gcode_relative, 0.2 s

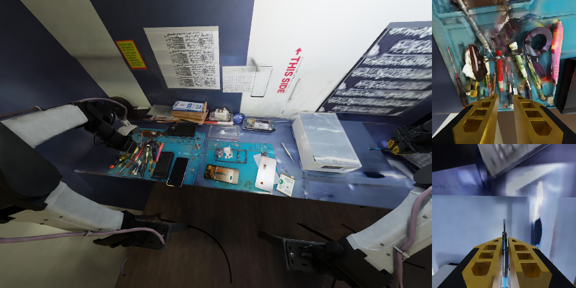R 383 -661 95, 5 -24 -97, -100 -1 -4, 6. L 310 460 76, 4 -1 -100, -13 -99 0, 19. Camera 76 5 554, 52 10 -85, 10 -99 -5

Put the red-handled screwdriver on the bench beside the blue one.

T1 G91 G1 X1.8 Y-1.1 Z-4.5 A0.2 B0.1 C0.0 S0.0
T2 G91 G1 X0.2 Y0.3 Z-2.6 A-0.3 B-0.1 C0.1 S18.0
